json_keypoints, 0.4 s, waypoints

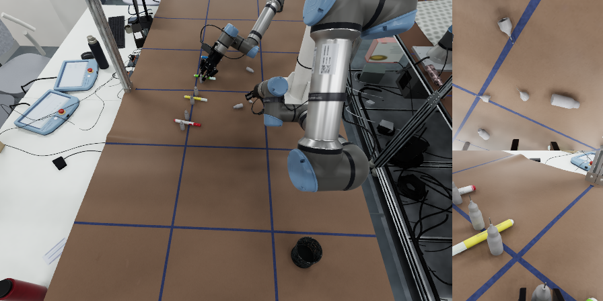R 563 -85 36, 55 45 -70, 64 -77 0, 34. L 282 141 123, 25 -64 -72, 86 49 -13, 40. Camera 383 1114 1006, 2 -57 -82, -100 -3 0
{"right": {"points": [497.4, -139.0, 120.1, 545.9, -63.7, 35.7, 580.7, -105.5, 35.9]}, "left": {"points": [251.8, 218.4, 209.9, 308.2, 155.7, 119.4, 256.6, 126.6, 127.2]}}

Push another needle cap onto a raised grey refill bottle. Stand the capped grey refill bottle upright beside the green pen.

{"right": {"points": [520.7, -99.0, 215.4, 528.8, -38.9, 106.5, 566.8, -94.0, 99.8]}, "left": {"points": [198.7, 204.1, 193.8, 236.0, 197.2, 76.1, 193.4, 155.5, 80.2]}}
